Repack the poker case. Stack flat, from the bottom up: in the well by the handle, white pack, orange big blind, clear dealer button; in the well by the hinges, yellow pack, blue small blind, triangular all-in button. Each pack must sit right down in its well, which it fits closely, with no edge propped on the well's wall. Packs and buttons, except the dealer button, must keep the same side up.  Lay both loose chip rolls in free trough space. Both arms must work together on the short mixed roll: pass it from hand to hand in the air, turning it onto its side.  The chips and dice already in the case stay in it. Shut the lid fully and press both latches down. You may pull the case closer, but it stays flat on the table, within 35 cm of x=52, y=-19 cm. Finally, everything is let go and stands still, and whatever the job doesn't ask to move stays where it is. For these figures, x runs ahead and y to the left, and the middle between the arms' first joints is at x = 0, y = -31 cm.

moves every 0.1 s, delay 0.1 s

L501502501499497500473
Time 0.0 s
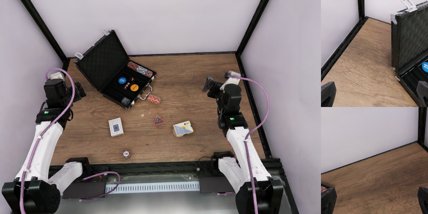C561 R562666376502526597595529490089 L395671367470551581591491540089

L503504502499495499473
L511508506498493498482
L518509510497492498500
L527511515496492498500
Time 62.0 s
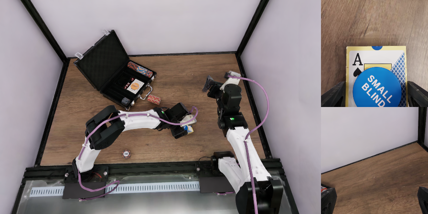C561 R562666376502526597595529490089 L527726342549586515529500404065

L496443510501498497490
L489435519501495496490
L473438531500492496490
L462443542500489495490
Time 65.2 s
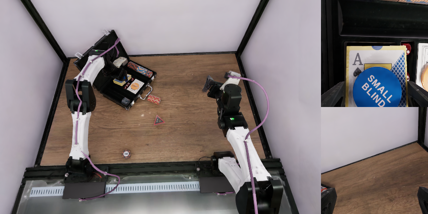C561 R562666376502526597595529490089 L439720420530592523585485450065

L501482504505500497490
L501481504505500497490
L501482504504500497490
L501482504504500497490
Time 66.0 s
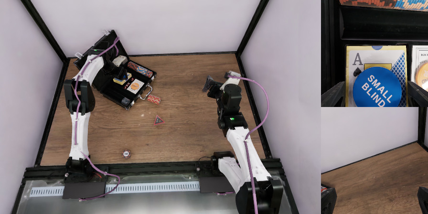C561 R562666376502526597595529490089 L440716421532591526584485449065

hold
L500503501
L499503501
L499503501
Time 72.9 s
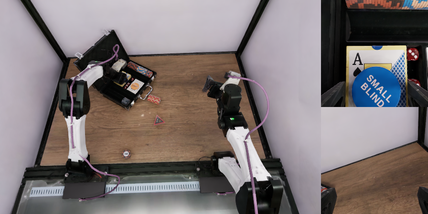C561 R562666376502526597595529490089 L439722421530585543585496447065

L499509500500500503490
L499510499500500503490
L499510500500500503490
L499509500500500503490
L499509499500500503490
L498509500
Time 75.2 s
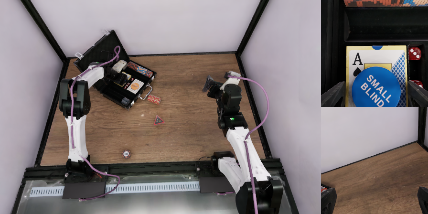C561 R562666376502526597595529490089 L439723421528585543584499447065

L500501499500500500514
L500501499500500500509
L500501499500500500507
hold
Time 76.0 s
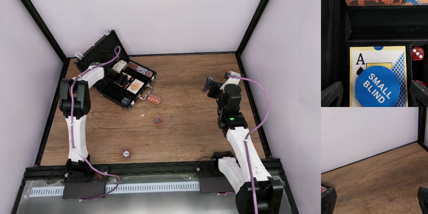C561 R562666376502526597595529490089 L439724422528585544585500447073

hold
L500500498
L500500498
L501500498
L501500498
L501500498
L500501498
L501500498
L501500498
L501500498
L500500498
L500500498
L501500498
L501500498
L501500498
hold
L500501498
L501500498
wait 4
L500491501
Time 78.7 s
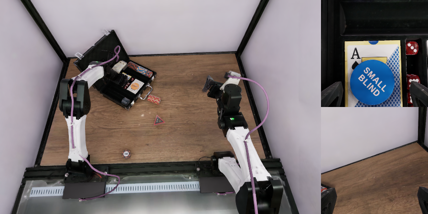C561 R562666376502526597595529490089 L439723419528588539584497446073

L513440502507499500500
L527443491506496501500
L540447483506494503500
L555456472505491505500
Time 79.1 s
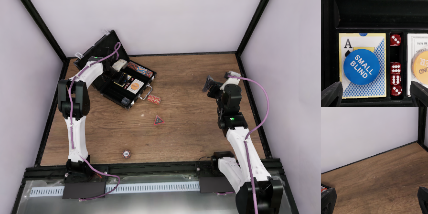C561 R562666376502526597595529490089 L444714413528590533585493447073

L561468463503487506500
L560480456501484507500
L556484456500482507500
L551484465503483506500
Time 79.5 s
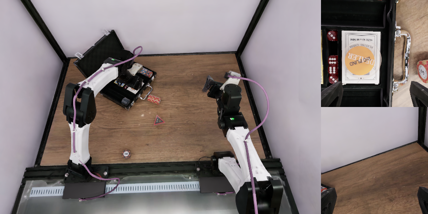C561 R562666376502526597595529490089 L467711396521594526587495452073

L547482474505485504500
L539482485508488502500
L534483494509490501500
L527485504510493500500
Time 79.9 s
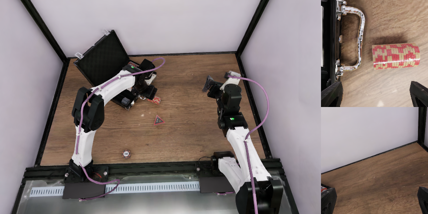C561 R562666376502526597595529490089 L480712384514597522590496457073

L522487509510494499500
L515490514510496499500
L510493516510496500500
L508494518510497500500
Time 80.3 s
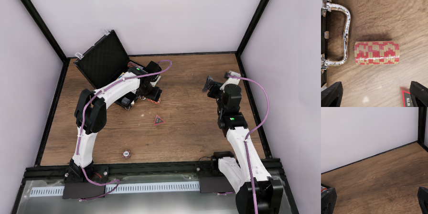C561 R562666376502526597595529490089 L484710380513597522592496460073

L508494519510497500500
L509493519510498499500
L509493518510498499500
L509493517509499499500
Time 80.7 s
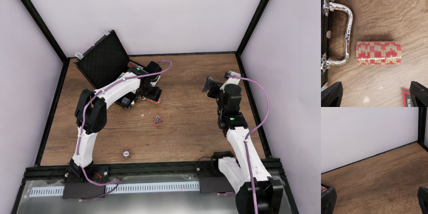C561 R562666376502526597595529490089 L484710381512596524592498461073

L508494514508499499500
L506495511506499498500
L502498506503500499500
L500499503
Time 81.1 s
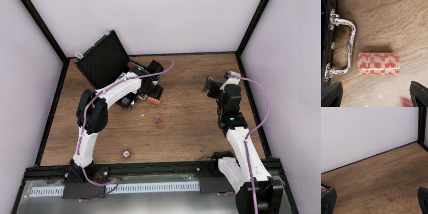C561 R562666376502526597595529490089 L486708385512594530593500462073

hold
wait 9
L500501498
hold
L503506501501500499516
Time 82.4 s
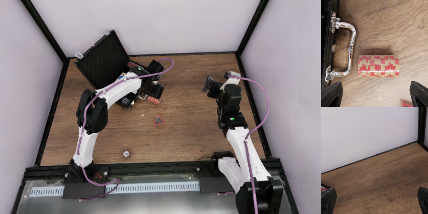C561 R562666376502526597595529490089 L486708385512594531592501462073

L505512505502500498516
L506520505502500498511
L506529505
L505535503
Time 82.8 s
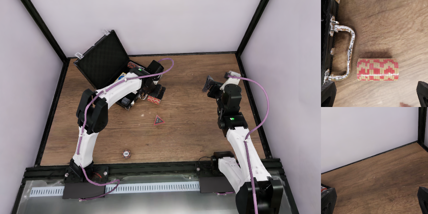C561 R562666376502526597595529490089 L487710386513594533592500462088

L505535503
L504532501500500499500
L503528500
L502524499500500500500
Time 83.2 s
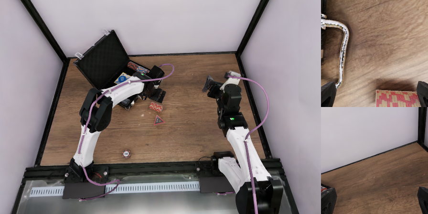C561 R562666376502526597595529490089 L487720387512594531592501462088

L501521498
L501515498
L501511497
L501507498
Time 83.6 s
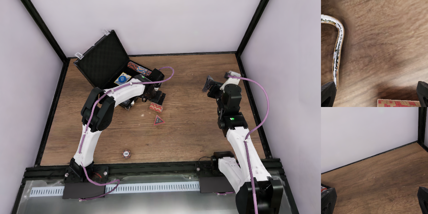C561 R562666376502526597595529490089 L487724386512594531592501462088

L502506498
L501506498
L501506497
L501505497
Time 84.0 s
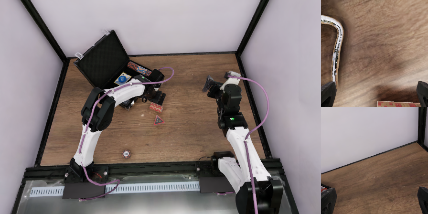C561 R562666376502526597595529490089 L487725386512594531592501462088

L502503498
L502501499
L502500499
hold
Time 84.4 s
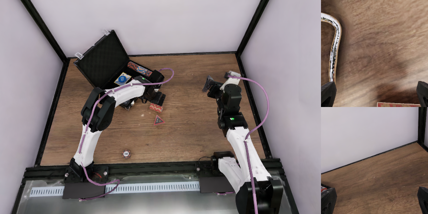C561 R562666376502526597595529490089 L487726386512594531592501462088

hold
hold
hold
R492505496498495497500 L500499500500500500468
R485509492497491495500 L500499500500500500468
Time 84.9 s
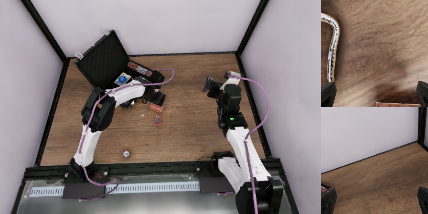C561 R562666376502526597595529490089 L488726386513594531592501461083

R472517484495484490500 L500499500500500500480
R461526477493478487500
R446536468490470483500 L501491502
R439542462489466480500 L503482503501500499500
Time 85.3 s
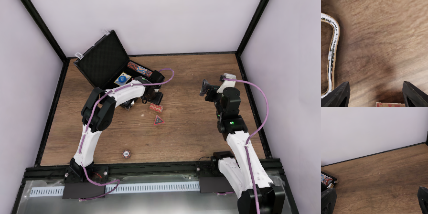C561 R555667372491526596597522503089 L488726386513594531592501461057

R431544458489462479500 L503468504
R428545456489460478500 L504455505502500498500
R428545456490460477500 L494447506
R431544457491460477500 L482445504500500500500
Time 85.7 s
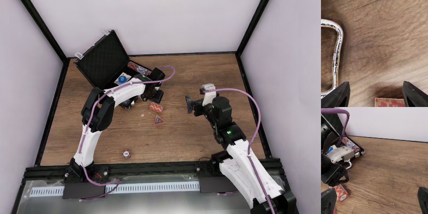C561 R531675358457536583590504544089 L489720387513594532592500461057

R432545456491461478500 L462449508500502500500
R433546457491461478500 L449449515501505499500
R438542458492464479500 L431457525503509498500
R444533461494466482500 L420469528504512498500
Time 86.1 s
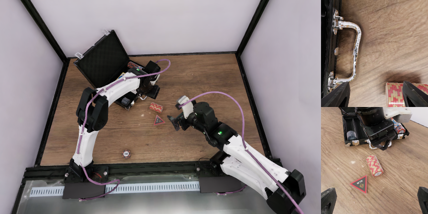C561 R512687345439551561568494573089 L481712389513595530592500460057

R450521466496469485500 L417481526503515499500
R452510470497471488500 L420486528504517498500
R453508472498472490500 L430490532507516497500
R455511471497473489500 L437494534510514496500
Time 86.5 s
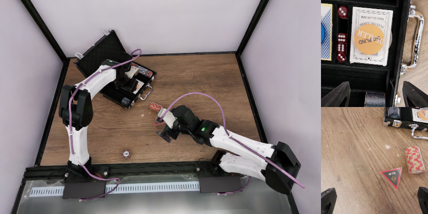C561 R495698334434567534538490592089 L449711398515595528589499454057

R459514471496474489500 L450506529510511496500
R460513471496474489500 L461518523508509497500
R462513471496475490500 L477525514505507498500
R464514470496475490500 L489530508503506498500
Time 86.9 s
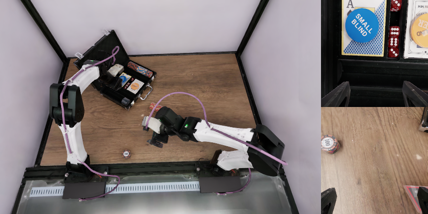C561 R483703326437576516513491599089 L432715403517593532587501451057

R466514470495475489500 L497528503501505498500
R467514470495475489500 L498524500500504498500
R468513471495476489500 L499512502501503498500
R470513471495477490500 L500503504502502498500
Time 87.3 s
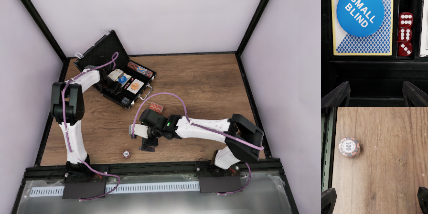C561 R473707320442582502494494600089 L432723402518594530586500448057

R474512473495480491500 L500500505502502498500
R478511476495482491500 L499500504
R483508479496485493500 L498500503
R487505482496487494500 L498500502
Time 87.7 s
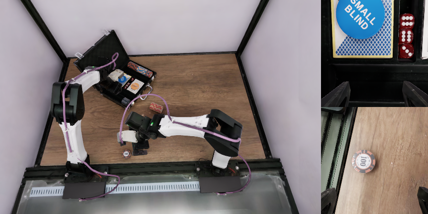C561 R463712314450586489475497597089 L432724403519593531585500448057

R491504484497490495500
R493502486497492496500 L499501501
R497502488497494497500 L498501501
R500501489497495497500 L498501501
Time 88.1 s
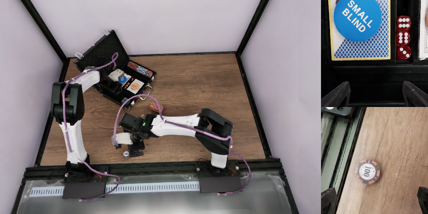C561 R460712313453587486469498595089 L433724403520593531584500446057

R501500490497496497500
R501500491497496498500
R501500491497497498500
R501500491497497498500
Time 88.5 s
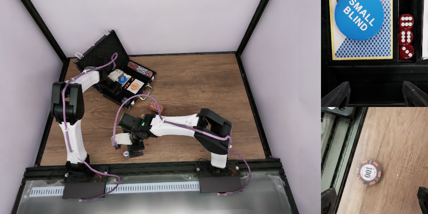C561 R460713312453587485468499595089 L432724403520593531584499446057

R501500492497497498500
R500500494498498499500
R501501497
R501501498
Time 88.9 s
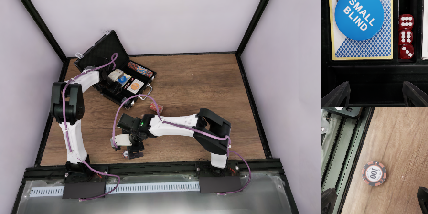C561 R460712310455587482466501594089 L432724403521593531584499446057

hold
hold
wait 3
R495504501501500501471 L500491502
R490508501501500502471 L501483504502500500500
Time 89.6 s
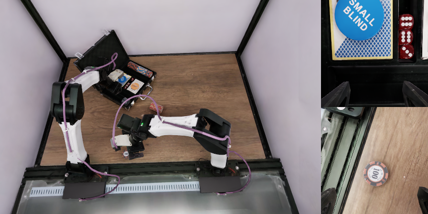C561 R460713310455588482466502594084 L432724403521593531584499446057

R487516499501499503481 L501473504
R484522499502499503500 L500467502
R488524500501500503500 L499467497499500500500
R494527500 L499468494
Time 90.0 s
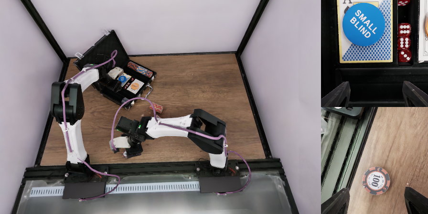C561 R457717309455587481464502593060 L433720405521593532584500446057

R500525501500501500500 L499474493
R504524500 L499478494
R503516500 L499479496
R503511500 L500478499
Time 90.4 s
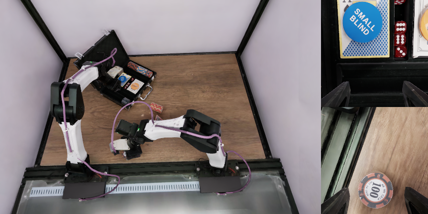C561 R456723309455587481464502593060 L432718404520594528584498446057

R503507500 L500478500
R503506500 L500478501503500500500
R504507500 L500479501503500500500
R504507500 L500484502
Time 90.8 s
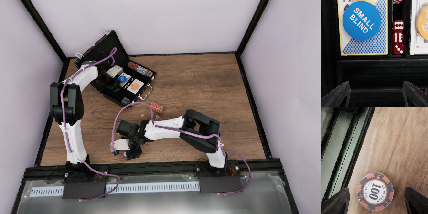C561 R456724309455587481464501593060 L432716403520594529584498446057

R503506500 L499493500
R501503501 L499502498
L499506498
L499506499
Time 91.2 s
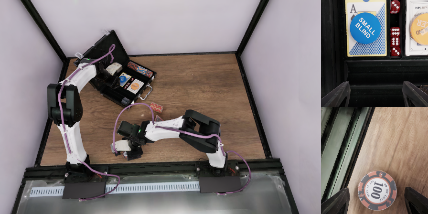C561 R457725309455587481464501593060 L432711404521593531584499446057

L499506500
L499506500
L500505500
L499505500
L499505500
L499505500
L500505500
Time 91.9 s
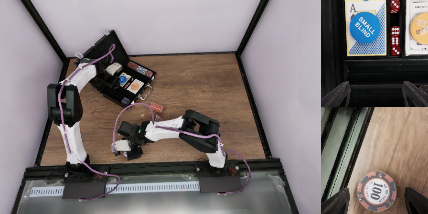C561 R457725309455587481464502593060 L432711404521593531584499446057

L500505500
L500505500
L500505500
L500504500
L499502500
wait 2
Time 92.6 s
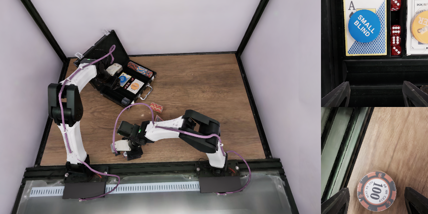C561 R457726309455587481464501593060 L432713403520593530584499446057

hold
R501500500500500499470
R501500500500500499470
R501500500500500499481
R501500500500500499491
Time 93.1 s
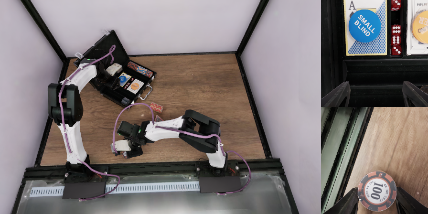C561 R457726309455587481464501593040 L432713403520593530584499446057

R501500500500500499491
R501500500500500499491
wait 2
R498491500500500500490
R496482501501500502490
R496468501
R494455502501500503490
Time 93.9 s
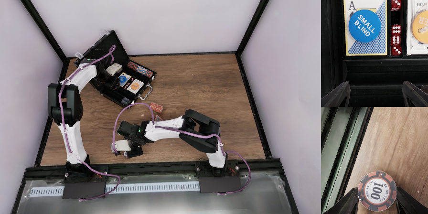C561 R458725309457588481465502593040 L432713403520593530584499446057

R500447508503500506490
R504440514506501510490
R506439533514499520490 L502492500501500500500
R507444549522498529490 L505484500502500499500
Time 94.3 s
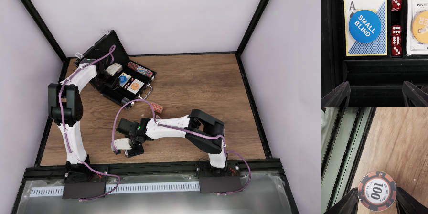C561 R460717309458589483465502594040 L432713404520593530584499446057

R510448565530496537490 L509473492
R506446573536494543490 L512461485
R498435573541491548490 L518456475503500495500
R492423570544489552490 L525454467506500491500
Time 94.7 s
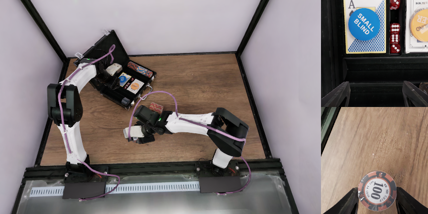C561 R470710330436576502471473592040 L433709402520593531585499447057

R493421563543488550490 L535459463509501486500
R498421557542489547490 L542464466511501481500
R502425550539490542490 L547464473514501477500
R506430545538491539490 L549461477516501475500
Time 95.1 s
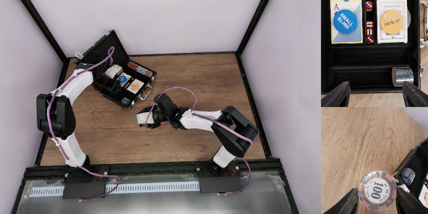C561 R472701348415550517483444581040 L439701391527589536584496446057

R508442539534492533490 L550456478518500474500
R511451534531493529490 L552451478519500472500
R510456528528494525490 L551452475519500472500
R510457523526495522490 L549454472518501473500
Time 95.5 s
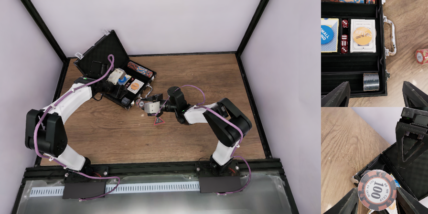C561 R476695365405521524501426568040 L452693381545574550582488445057

R507461517523495519490 L544459471515501476500
R506463514520496516490 L541462472514502478500
R504464510517497514490 L535467475511502481500
R502465509516497512490 L530473477509502484500
